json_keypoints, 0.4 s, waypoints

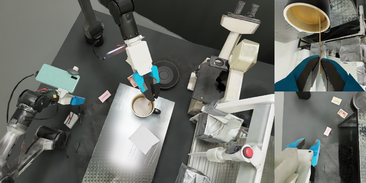R 29 -82 95, 4 33 -94, 99 -15 -1, 51. L 379 -45 304, 50 -62 -60, 71 69 -12, 2. Camera 372 -244 1014, -7 27 -96, 96 26 0
{"right": {"points": [24.3, -121.8, 207.9, -5.7, -76.3, 95.3, 64.7, -87.2, 94.7]}, "left": {"points": [318.9, 30.2, 376.3, 386.6, -37.3, 303.0, 371.2, -52.1, 305.6]}}

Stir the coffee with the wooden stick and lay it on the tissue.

{"right": {"points": [24.3, -121.9, 207.9, -6.0, -76.4, 95.2, 65.1, -87.4, 94.6]}, "left": {"points": [282.3, 38.8, 377.4, 349.2, -29.5, 304.1, 334.8, -43.2, 306.6]}}
